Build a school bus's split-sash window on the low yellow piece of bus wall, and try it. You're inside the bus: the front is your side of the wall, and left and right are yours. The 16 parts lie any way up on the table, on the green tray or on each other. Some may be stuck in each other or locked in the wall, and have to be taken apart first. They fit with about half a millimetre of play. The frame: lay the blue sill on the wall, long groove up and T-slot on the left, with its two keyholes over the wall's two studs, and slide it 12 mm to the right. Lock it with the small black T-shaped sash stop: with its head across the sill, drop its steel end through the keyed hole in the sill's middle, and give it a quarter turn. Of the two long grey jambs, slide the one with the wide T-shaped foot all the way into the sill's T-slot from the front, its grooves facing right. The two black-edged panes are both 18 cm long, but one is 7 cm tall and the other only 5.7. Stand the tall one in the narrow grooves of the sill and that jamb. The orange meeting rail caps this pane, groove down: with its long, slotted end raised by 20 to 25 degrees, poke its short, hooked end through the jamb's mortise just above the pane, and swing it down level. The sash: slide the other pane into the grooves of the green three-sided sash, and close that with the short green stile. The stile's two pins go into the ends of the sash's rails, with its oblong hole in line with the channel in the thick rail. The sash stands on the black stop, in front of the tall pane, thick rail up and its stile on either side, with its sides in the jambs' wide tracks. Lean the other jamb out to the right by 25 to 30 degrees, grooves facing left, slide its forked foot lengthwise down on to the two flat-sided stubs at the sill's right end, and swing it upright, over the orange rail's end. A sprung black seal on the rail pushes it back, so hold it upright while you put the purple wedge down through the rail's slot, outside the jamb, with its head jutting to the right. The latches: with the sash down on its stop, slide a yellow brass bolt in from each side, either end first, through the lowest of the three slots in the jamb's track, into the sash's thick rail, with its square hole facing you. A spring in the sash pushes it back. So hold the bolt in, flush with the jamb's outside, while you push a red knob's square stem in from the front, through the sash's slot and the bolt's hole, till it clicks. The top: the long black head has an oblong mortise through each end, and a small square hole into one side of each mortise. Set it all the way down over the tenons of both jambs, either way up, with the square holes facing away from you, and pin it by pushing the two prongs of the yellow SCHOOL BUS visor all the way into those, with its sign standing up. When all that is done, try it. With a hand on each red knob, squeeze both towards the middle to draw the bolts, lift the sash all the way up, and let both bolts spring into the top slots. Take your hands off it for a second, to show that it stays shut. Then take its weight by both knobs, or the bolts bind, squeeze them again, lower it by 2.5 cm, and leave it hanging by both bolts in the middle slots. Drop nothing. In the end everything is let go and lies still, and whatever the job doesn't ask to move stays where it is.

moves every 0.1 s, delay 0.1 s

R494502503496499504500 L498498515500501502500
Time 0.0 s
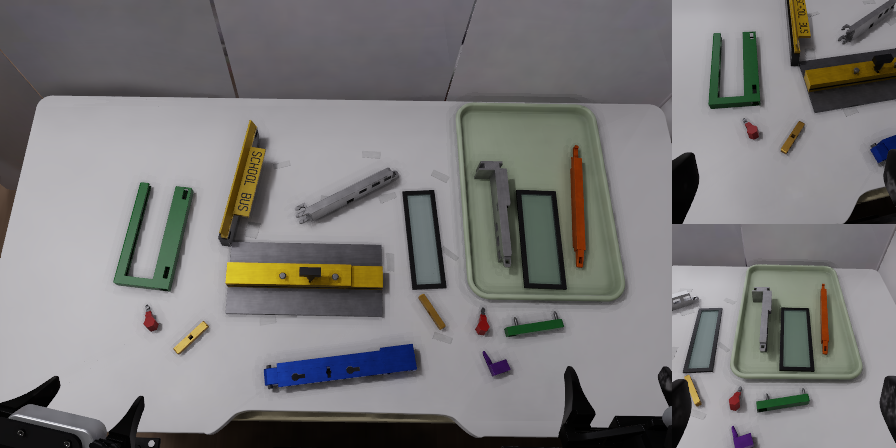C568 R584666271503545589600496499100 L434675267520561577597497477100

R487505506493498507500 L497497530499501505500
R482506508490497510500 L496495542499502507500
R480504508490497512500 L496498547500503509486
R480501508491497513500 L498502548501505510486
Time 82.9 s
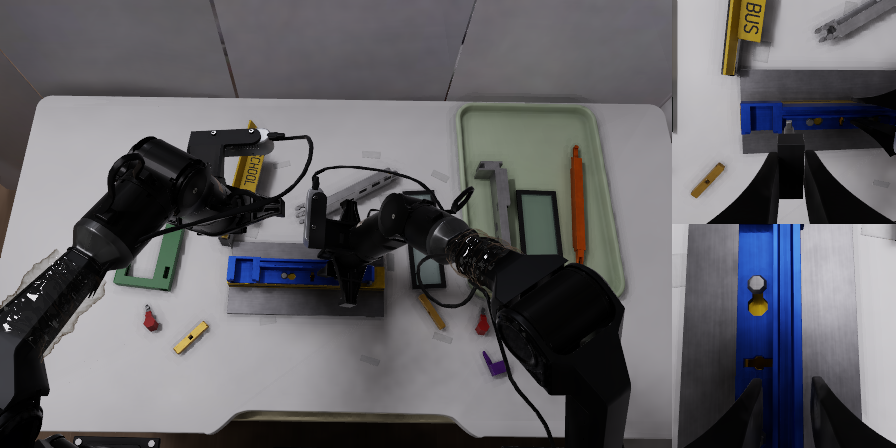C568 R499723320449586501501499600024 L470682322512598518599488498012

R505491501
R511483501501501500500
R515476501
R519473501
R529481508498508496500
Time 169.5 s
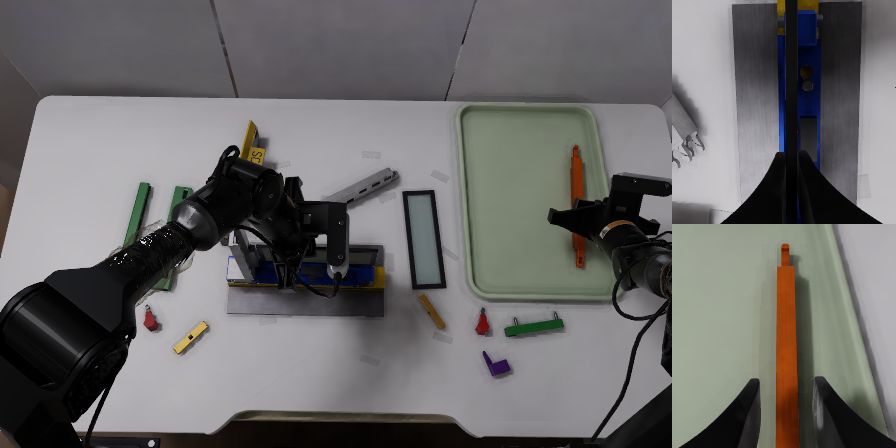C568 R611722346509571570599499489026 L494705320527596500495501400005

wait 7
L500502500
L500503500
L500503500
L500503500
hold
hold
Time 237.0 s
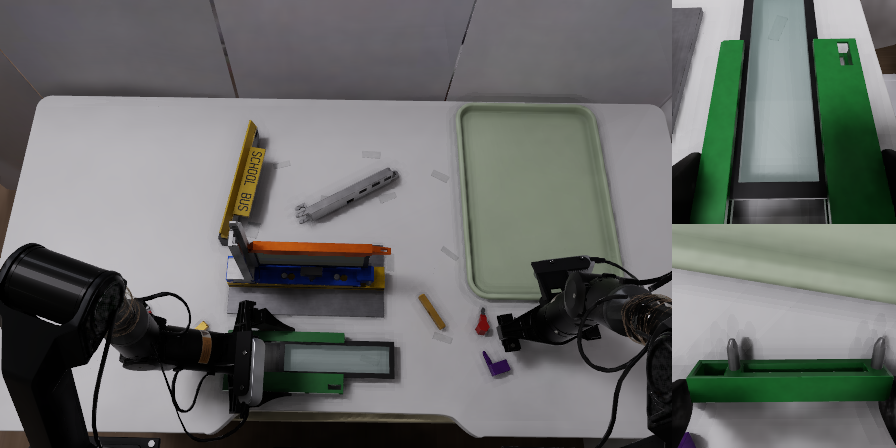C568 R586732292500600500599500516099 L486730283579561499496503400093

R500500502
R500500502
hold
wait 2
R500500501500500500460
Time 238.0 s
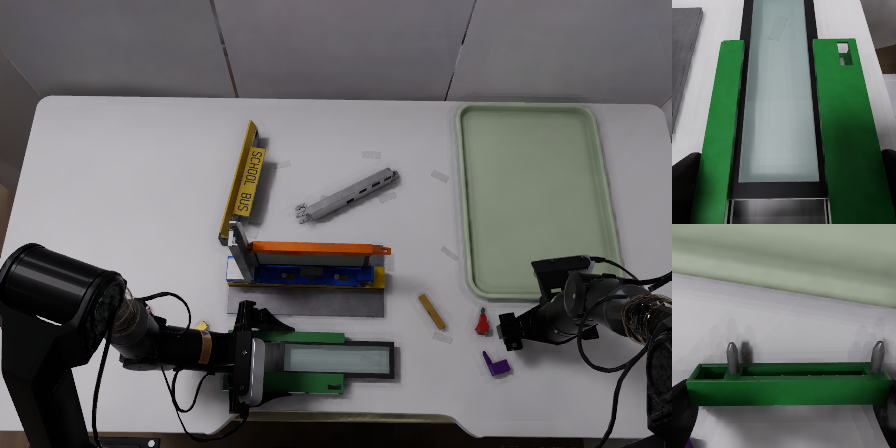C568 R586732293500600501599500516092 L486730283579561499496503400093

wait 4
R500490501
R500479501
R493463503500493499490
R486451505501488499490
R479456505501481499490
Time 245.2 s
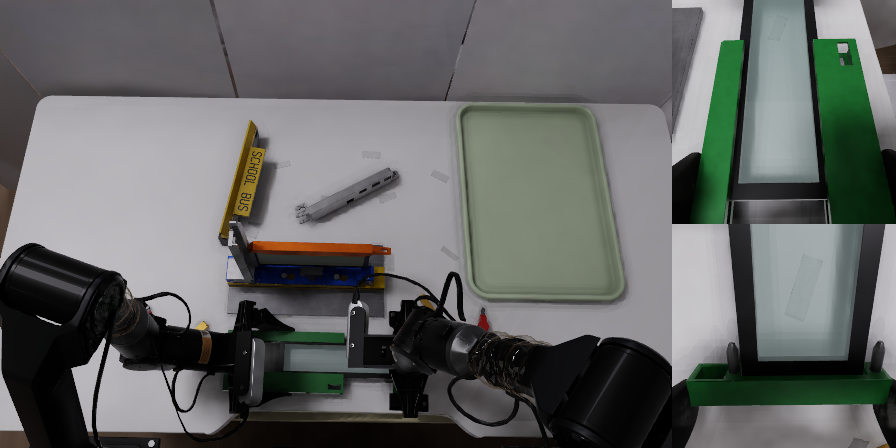C568 R531730282500600501502499600092 L486730283579561499496503400093

R488500500
R485500500
R485500500500501501490
R485500500
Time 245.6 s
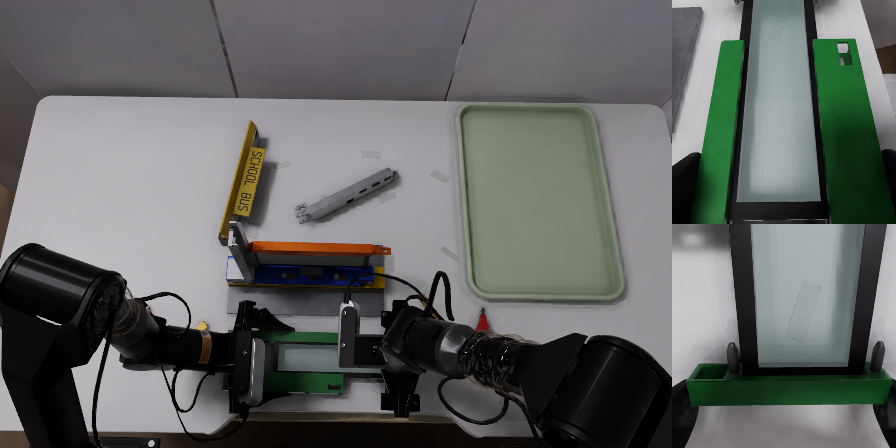C568 R527730282500600501502499600092 L486730283579561499496503400093

R485499499
R484499499
R485499499
R489499499
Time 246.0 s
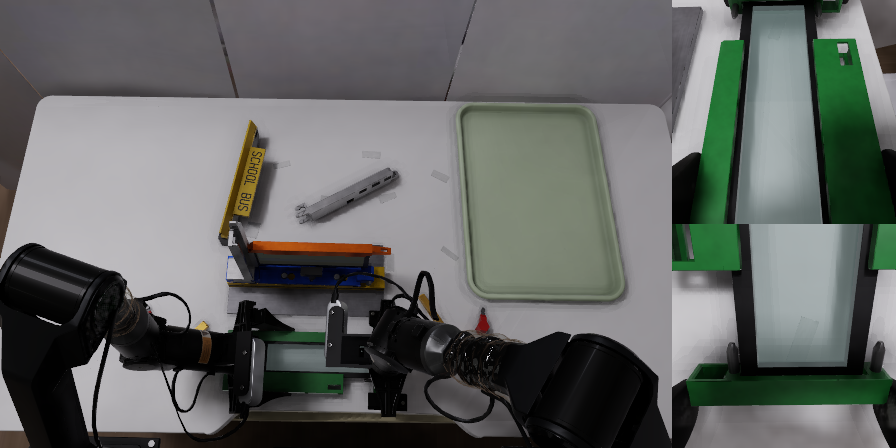C568 R523730282500600501502499600092 L486730283579561499496503400093

R490499499
R490499499
R489499500
R492499500
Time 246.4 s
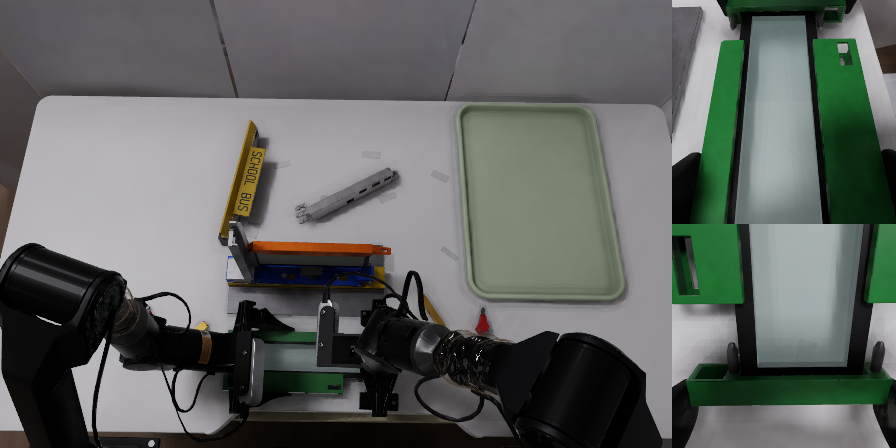C568 R520730282500600501502499600092 L486730283579561499496503400093

R492499499
R492499499
R493499499
R495499499
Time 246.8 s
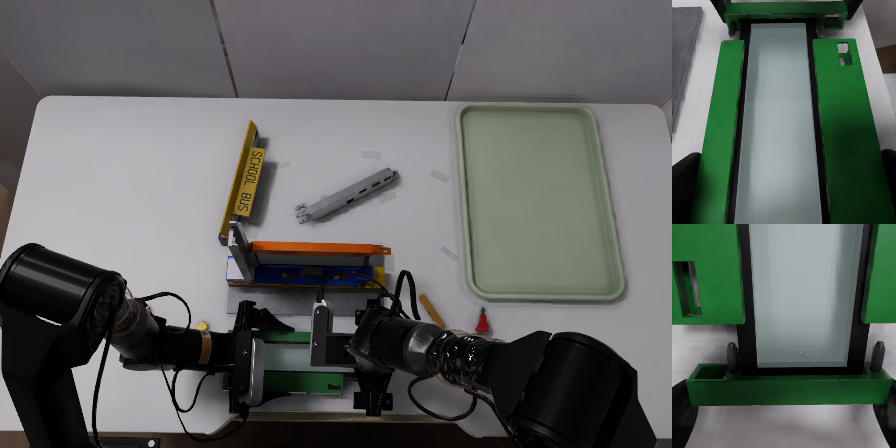C568 R518730282501600501502499600092 L486730283579561499496503400093

R497499499
R497499499
R498500499
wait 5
R496500500
R494500500
R493499500
R492499500
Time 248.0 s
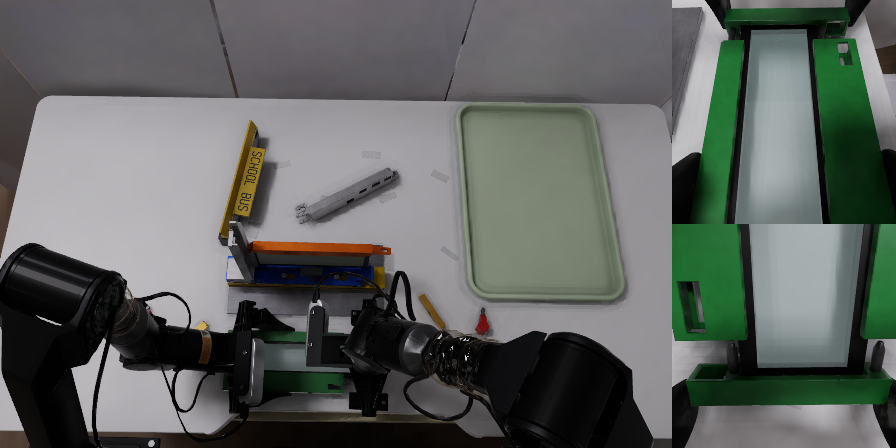C568 R516730282500600502502498600092 L486730283579561499496503400093

R493499500
R493500500
R493499500
R492499500
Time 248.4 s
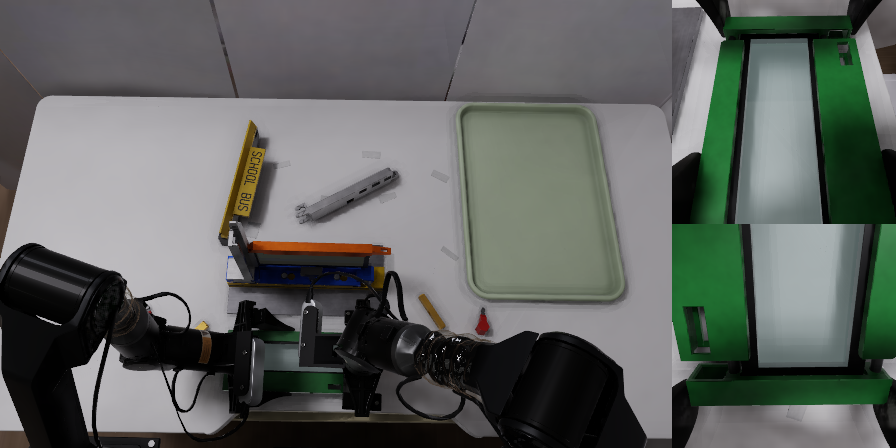C568 R514730282500600501502499600092 L486730283579561499496503400093

R492499500
R493499500
R495499500
R497499500
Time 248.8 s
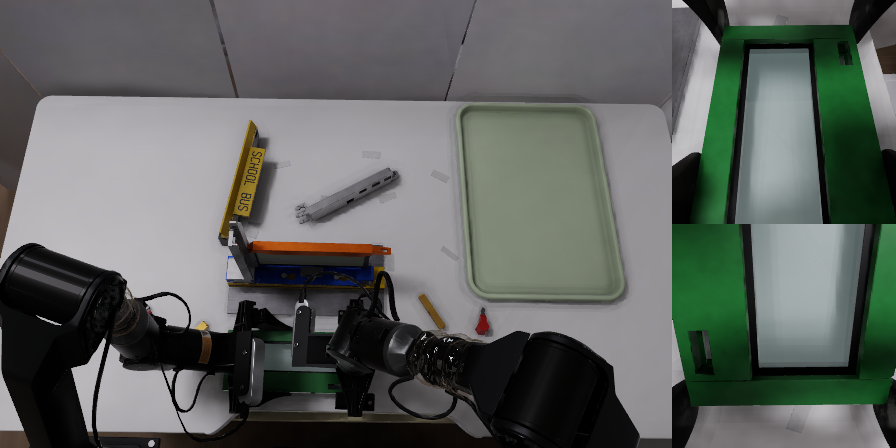C568 R512730282501600501502499600092 L486730283579561499496503400093

R498499500
R498499500
R498499500
R498500500
R498499500
R498499500
hold
R498499500
R498499500
R498500500
R498500500
R498500500500500501514
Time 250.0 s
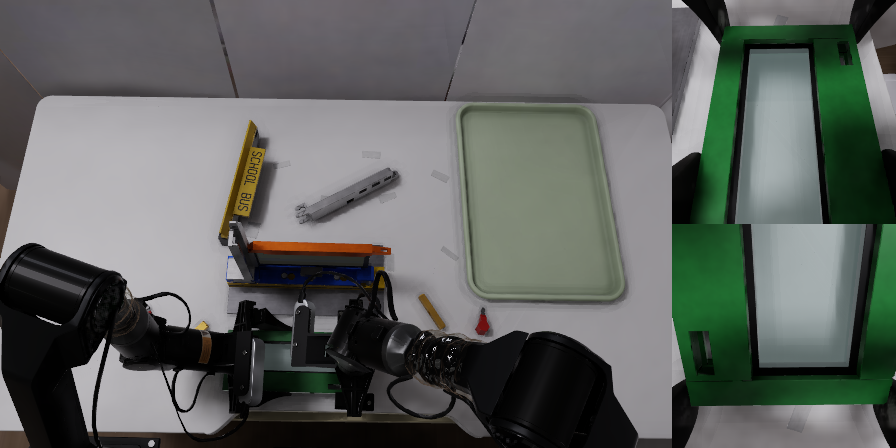C568 R512730282501600501502499600092 L486730283579561499496503400093

R499499500500500500508
R499500500500500500507
hold
hold
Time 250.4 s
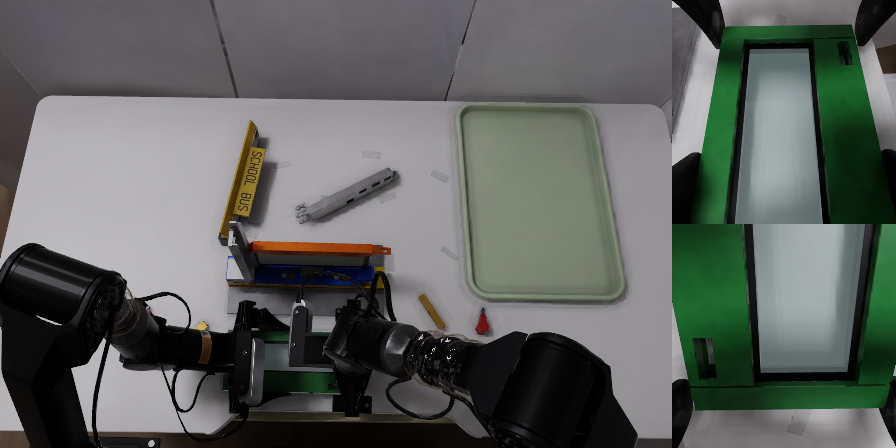C568 R511730282500600501502499600099 L486730283579561499496503400093

R502501501
R502501501
R502501501
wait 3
R501485500
R501470500
R501473500
R503468501500507504500
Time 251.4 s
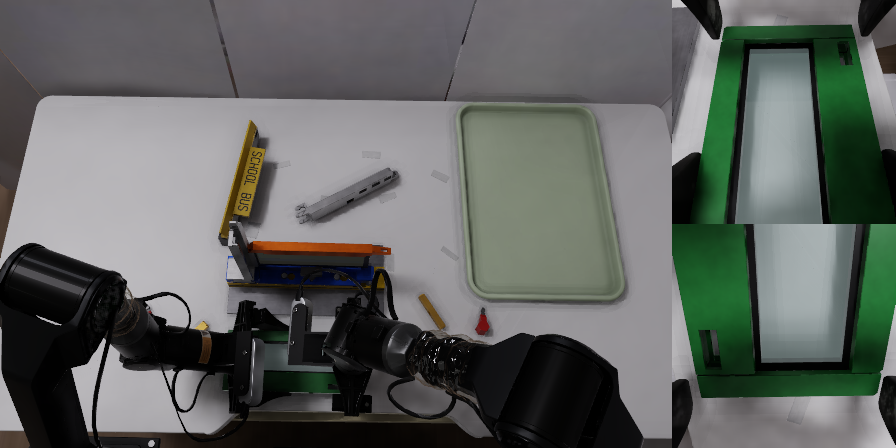C568 R511725282501600501503499600099 L486730283579561499496503400093

R505466501501514508500
R503463502501520510500
R503465503500523510500
R500467505499523509500
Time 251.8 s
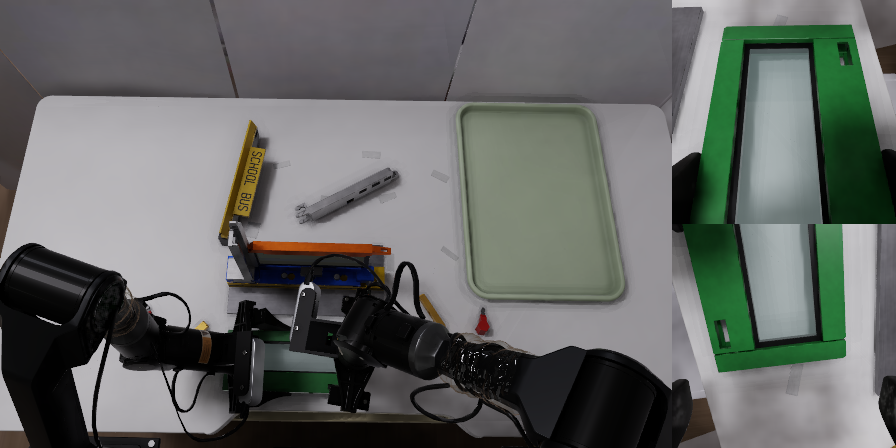C568 R510714283491599504520498598099 L486730283579561499496503400093

R499468506499523509500
R497466507499523510492
R493463508499523511492
R492461509499523512486
